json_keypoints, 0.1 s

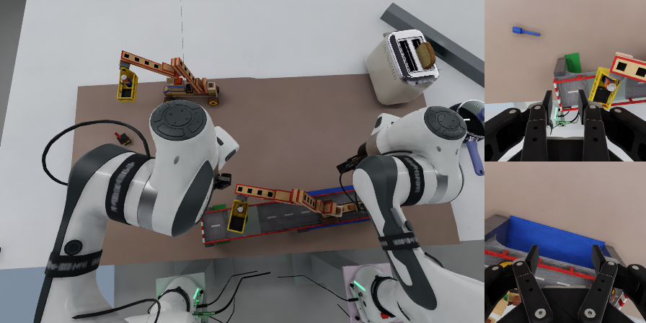R 461 -220 237, 0 0 -100, 38 -93 0, 67. L 397 230 333, -14 6 -99, -9 -100 -5, 34. Camera 324 140 934, 23 -2 -97, -5 -100 1
{"right": {"points": [460.6, -220.0, 357.3, 444.4, -179.5, 237.2, 477.4, -260.4, 237.3]}, "left": {"points": [414.1, 223.3, 451.9, 395.1, 203.5, 332.1, 399.8, 256.8, 334.5]}}

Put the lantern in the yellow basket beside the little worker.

{"right": {"points": [460.6, -219.9, 357.3, 444.3, -179.4, 237.3, 477.3, -260.4, 237.3]}, "left": {"points": [427.0, 252.8, 435.8, 414.9, 233.3, 315.0, 418.1, 287.0, 318.0]}}
